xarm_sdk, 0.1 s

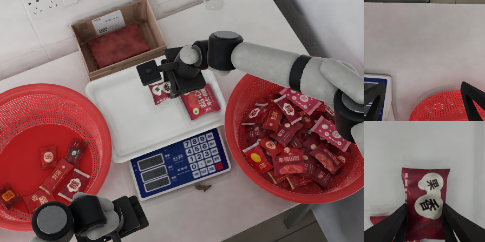R 559 -53 139, 10 34 -94, 99 -8 8, 37. L 312 190 130, 1 2 -100, -2 100 2, 89. Camera 48 159 1181, 37 -17 -91, -42 -91 0
right.set_servo_cartesian([558.7, -53.4, 139.0, 175.3, -20.2, 87.1])
right.set_gripper_position(354)
left.set_servo_cartesian([312.1, 190.0, 129.8, 179.0, 0.8, -179.0])
left.set_gripper_position(844)

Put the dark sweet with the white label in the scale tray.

right.set_servo_cartesian([562.0, -25.5, 113.4, 175.3, -21.2, 90.3])
right.set_gripper_position(315)
left.set_gripper_position(841)
